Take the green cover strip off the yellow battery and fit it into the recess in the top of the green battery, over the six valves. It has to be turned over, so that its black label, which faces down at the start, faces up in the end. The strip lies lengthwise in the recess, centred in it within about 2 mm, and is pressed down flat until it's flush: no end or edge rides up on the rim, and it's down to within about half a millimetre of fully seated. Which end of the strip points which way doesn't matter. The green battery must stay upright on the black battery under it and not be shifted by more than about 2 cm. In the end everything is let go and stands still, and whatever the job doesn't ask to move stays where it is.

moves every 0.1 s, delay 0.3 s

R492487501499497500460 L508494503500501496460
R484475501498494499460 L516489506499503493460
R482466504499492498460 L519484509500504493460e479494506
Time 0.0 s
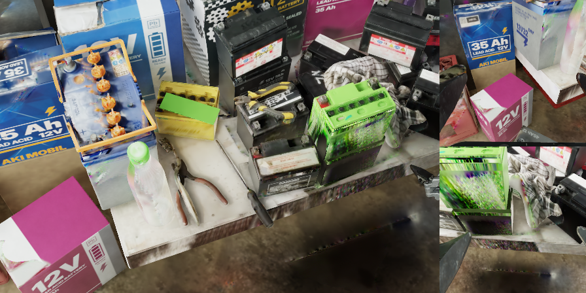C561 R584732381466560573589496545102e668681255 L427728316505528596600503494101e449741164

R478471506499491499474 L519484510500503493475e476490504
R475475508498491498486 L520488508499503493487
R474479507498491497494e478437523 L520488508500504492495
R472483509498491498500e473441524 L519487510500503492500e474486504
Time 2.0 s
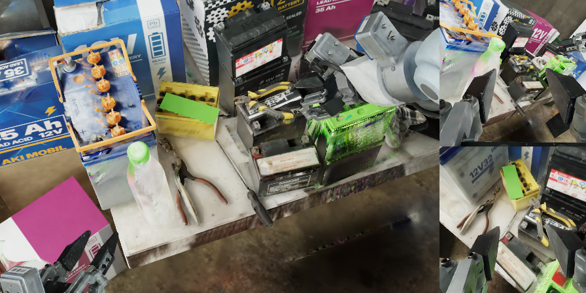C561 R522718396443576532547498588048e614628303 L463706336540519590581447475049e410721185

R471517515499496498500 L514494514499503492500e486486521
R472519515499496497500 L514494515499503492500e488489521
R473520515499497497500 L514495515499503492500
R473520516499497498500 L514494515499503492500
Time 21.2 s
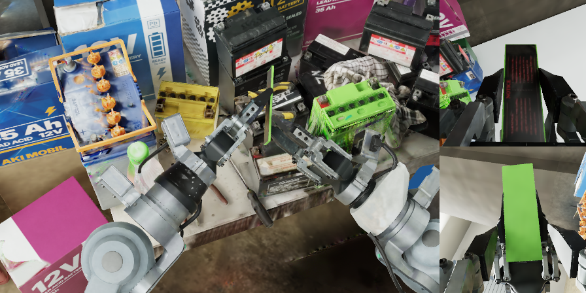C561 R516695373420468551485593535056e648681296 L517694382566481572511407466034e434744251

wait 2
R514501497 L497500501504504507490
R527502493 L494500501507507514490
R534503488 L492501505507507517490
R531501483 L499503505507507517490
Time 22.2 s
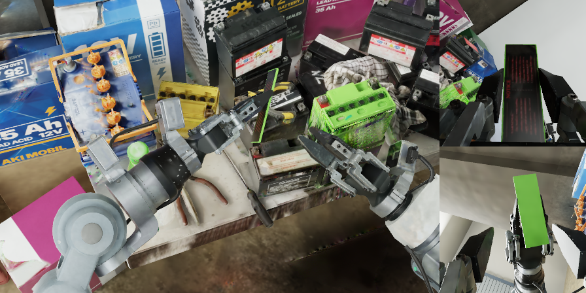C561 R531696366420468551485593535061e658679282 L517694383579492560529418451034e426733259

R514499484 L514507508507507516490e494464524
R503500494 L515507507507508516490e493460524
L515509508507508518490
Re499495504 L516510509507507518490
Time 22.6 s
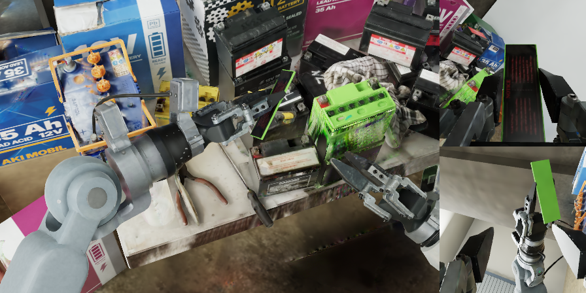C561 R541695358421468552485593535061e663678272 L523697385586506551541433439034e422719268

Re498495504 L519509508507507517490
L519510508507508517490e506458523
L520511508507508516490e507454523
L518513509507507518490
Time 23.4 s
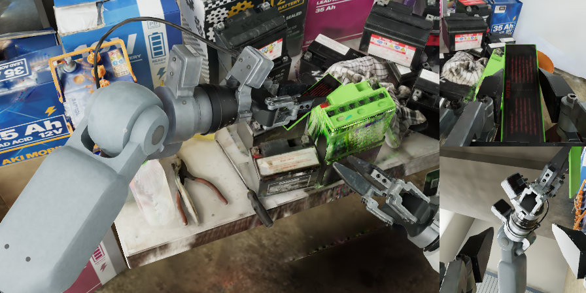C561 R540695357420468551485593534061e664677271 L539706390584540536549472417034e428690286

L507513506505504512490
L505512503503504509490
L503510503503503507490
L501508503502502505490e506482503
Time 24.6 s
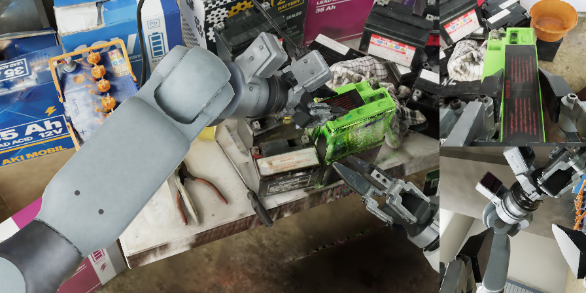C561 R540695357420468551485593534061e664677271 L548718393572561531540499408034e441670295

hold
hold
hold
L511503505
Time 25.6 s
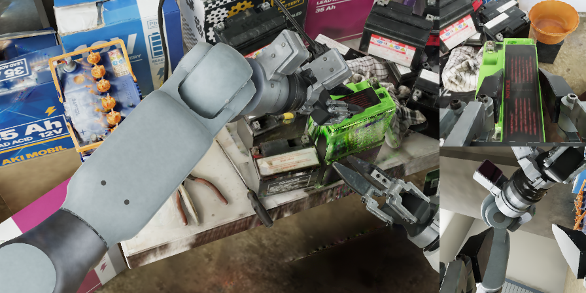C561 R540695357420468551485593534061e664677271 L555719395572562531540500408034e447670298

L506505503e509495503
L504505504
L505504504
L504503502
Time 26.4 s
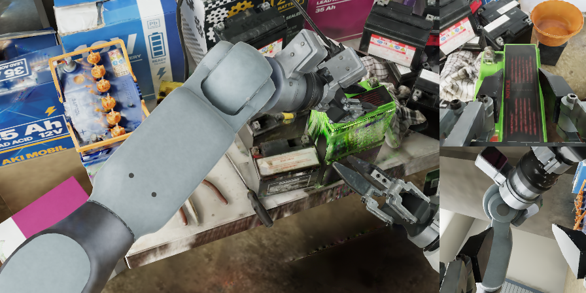C561 R540695357420468551485593534061e664677271 L560723398572562531540500408034e454670300

hold
hold
hold
hold
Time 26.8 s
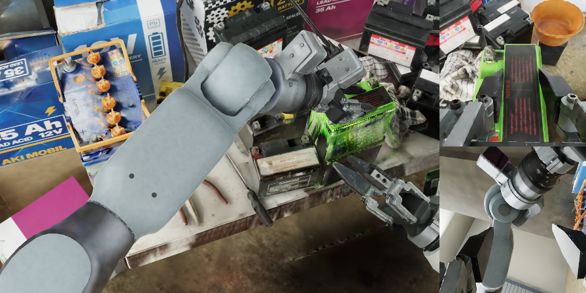C561 R540695357420468551485593534061e664677271 L560723398572562531540500408034e454670300

hold
hold
hold
L500500499500501500490
L500501499
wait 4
L500500500500501500514
L500500500500501500508
L500500500500500500506
hold
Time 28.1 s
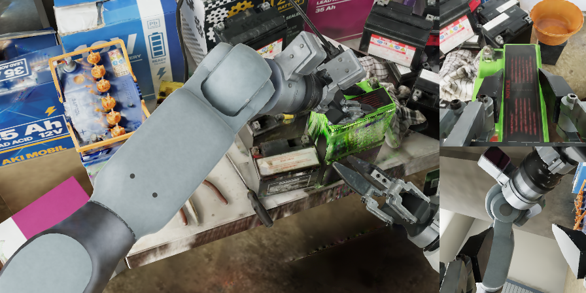C561 R540695357420468551485593534061e664677271 L560724398572562530539500408034e454670300

hold
hold
L500495500
L500490500
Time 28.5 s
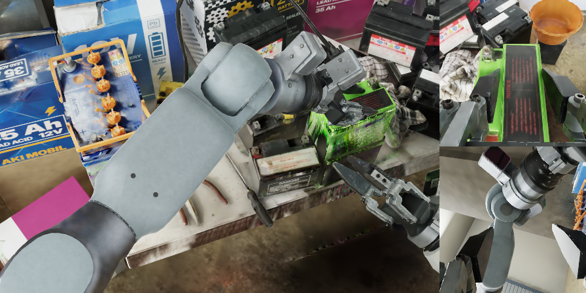C561 R540695357420468551485593534061e664677271 L560724398572562530538500408041e454670301

L500491501
L500495501
hold
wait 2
L497500499500500500471
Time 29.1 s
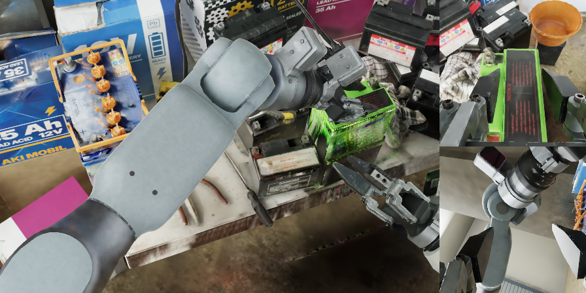C561 R540695357420468551485593534061e664677271 L560722398572562530538500408041e454669300

L494501498500500500471
L493501497500500500478
L494501497500500500493
L494502497
L495501498
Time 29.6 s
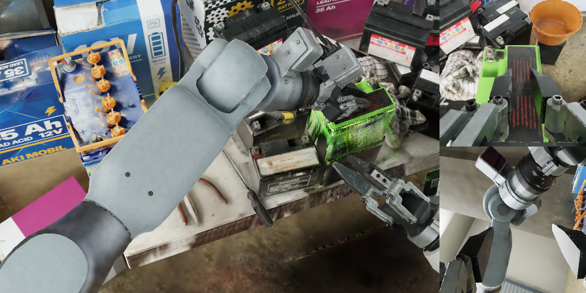C561 R540695357420468551485593534061e664677271 L558722398572562530539500408016e453669300

L498503499
L500505499
L500506500
L500507500e501498500
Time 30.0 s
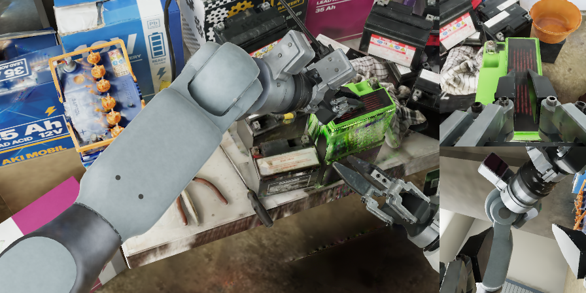C561 R540695357420468551485593534061e664677271 L556722397572562530539500408012e451669299

L500506500
L499506500
L499506500
L500506500
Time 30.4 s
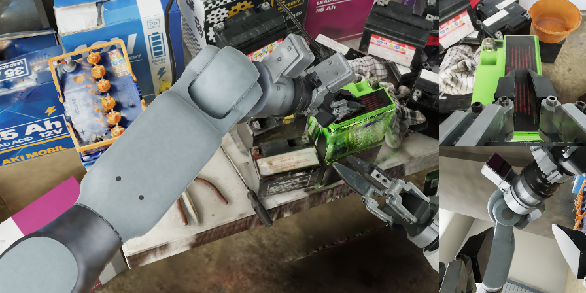C561 R540695357420468551485593534061e664677271 L557724397573562530539500408012e451669299

L500507500
L499509499
L499510499
L499511499
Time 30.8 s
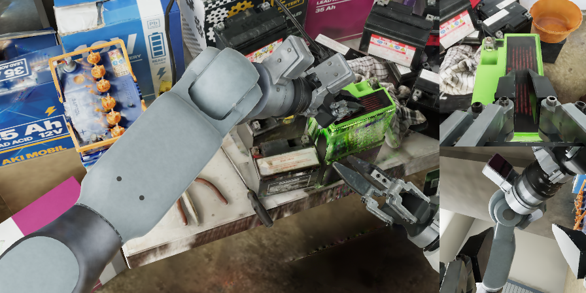C561 R540695357420468551485593534061e664677271 L557724397573561530539500408012e451669299

L500500500500500500500
hold
hold
hold
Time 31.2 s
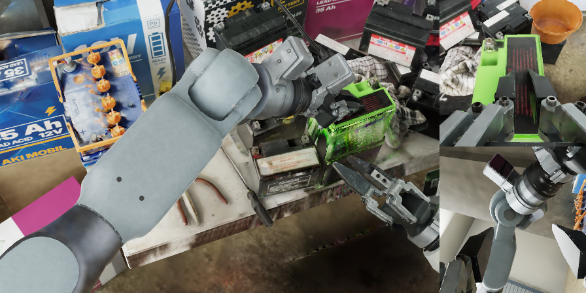C561 R540695357420468551485593534061e664677271 L557724397573561531539500408012e451669299

L500494500
L500485500
L501487501
L501492501
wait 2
L498476499500500500539
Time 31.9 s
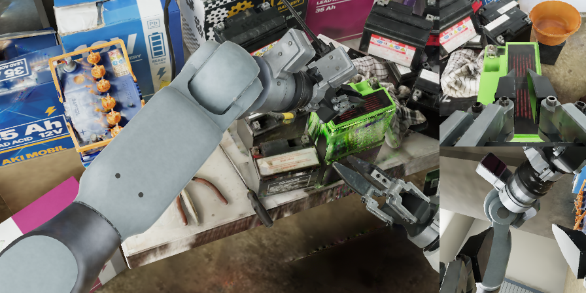C561 R540695357420468551485593534061e664677271 L557721397573561531539500408012e451667299

L495453497500500500539
L496459500502500499529
L499484501501500499510
L501502499
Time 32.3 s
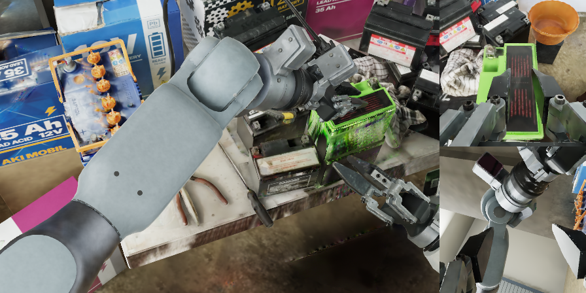C561 R540695357420468551485593534061e664677271 L556713396573562530539499408040e451665299

hold
hold
hold
hold
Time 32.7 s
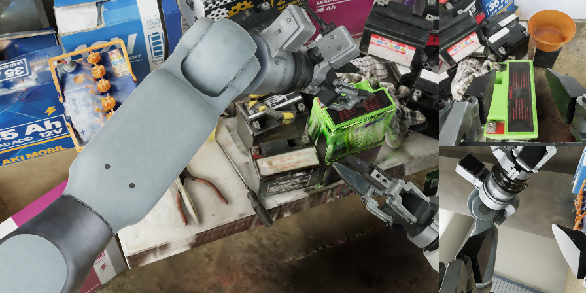C561 R540695357420468551485593534061e664677271 L555709396573561531539500408050e450662298

hold
hold
hold
hold
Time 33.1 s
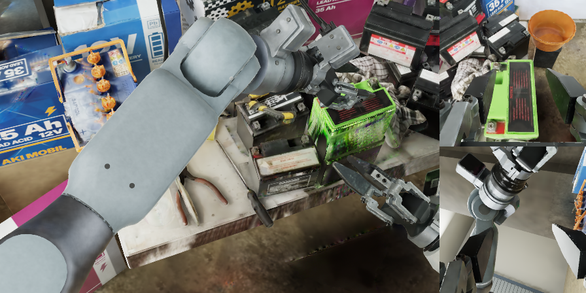C561 R540695357420468551485593534061e664677271 L555709397573561531539500408050e450662298

hold
hold
hold
hold
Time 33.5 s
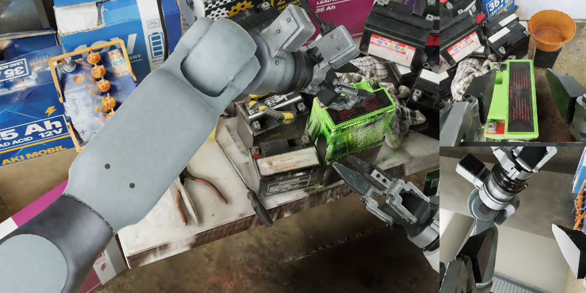C561 R540695357420468551485593535061e664677271 L555709397573561531539500408050e450662298

hold
hold
hold
hold
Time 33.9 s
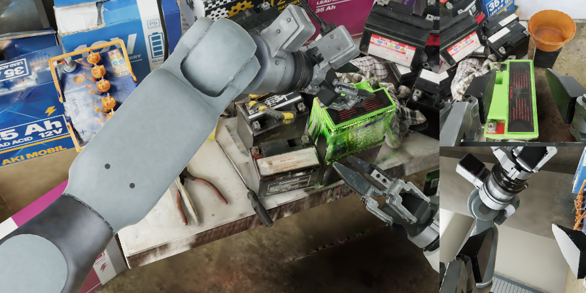C561 R540695357420468551485593535061e664677271 L555709397573561531539500408050e450662298

done
